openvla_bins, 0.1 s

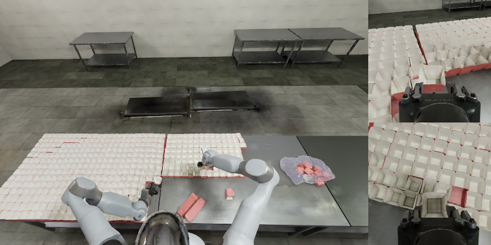R 144 345 1266, -6 42 90, 97 -18 15, 51. L -209 472 1235, 22 -18 96, 97 17 -19, 50. Camera 1322, -2 -70 -72

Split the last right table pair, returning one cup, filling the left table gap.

144 129 145 129 137 138 122 110 129 130 126 120 119 121
